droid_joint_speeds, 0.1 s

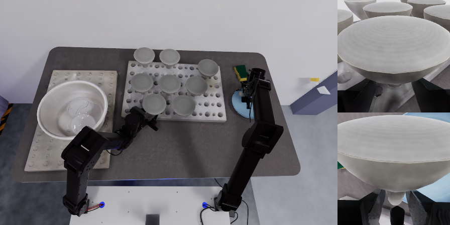R joints -16 130 116 -47 8 75, 531 -484 89, 40 -26 -88, -91 0 -42, 32. L joints -33 120 51 50 5 2, 432 10 48, 75 -58 -33, -61 -79 -1, 54. Camera 2 -2 925, 44 -7 -90, -2 -100 7

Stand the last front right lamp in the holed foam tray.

[0.07, -0.30, -0.61, 0.60, 0.03, -0.61, 1.00, 0.03, -0.35, -0.38, 0.05, 0.03, 0.01, 0.41]
